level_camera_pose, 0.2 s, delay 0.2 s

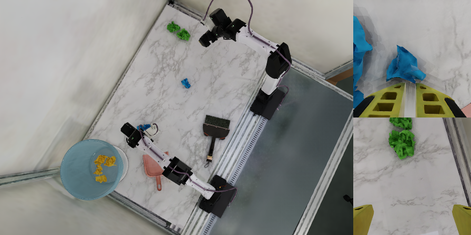R 162 1195 615, -36 87 34, 69 0 73, 88. L -172 1330 59, 5 100 2, 68 -2 -74, 7. Camera 1344, 0 99 14, 100 0 0
R541799404464587534569500573088 L457832265505600502568498426007

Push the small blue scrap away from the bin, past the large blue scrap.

R541799404464587534569500573089 L457832265505600503568499426006
